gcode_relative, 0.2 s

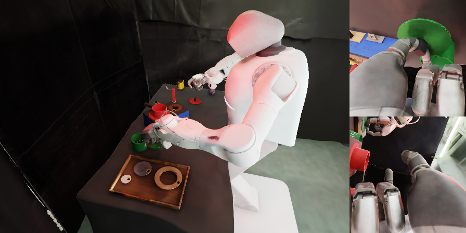R 375 -140 221, -3 99 -11, -94 1 33, 34, tips -47 -73 198, -44 -116 198, -24 -78 95, -3 -79 90, 15 -86 80. L 490 266 87, 5 -25 -97, 98 17 1, 13, tips -43 83 192, -44 107 193, -26 77 97, -6 78 92, 12 85 81. Camera 159 968 784, 24 -78 -58, -95 -30 0

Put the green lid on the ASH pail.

T1 G91 G1 X0.0 Y0.0 Z0.0 A0.0 B0.0 C0.0 S35.9
T2 G91 G1 X9.3 Y2.3 Z20.4 A-0.2 B-0.2 C0.8 S0.0
